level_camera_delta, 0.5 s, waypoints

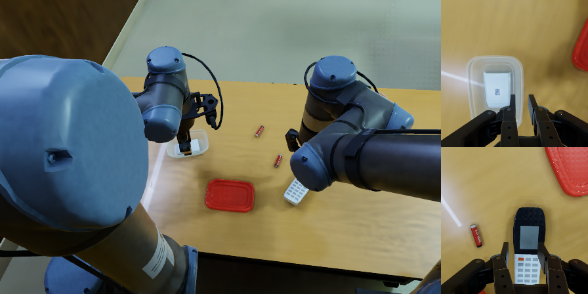R 182 697 444, 0 100 0, 80 0 -60, 42. L -141 704 515, 0 100 1, 18 1 -98, 20. Camera 760, -5 81 59, 100 7 0

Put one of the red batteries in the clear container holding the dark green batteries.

R433525549500476500501 L500500500500500500499
